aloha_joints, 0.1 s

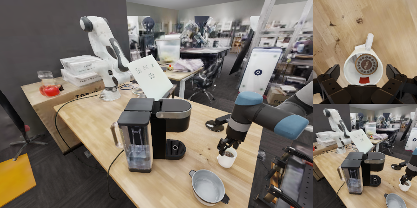R joints -188 -73 142 -160 -90 7, 382 84 87, 1 0 -100, -26 -97 0, 85. Camera 266 594 594, 69 -52 -50, -61 -79 -3
[-3.276, -1.268, 2.479, -2.788, -1.571, 0.126, 1.00]

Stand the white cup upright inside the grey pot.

[-3.278, -1.219, 2.487, -2.840, -1.571, 0.124, 1.00]
